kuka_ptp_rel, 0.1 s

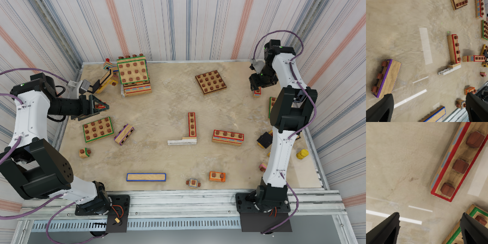R joints -6 134 125 -70 -1 -22, 498 -362 87, 18 -1 -98, 27 -96 6, 57. L joints 22 88 78 -76 48 22, 302 295 217, 33 -66 -67, -15 -74 65, 69. Camera -113 -6 845, 49 0 -87, -2 -100 -1

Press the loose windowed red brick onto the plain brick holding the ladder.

R: PTP_REL {A1 -0.28, A2 0.98, A3 1.47, A4 -0.12, A5 0.41, A6 1.97}
R: GRIP(57.7)
L: GRIP(69.9)
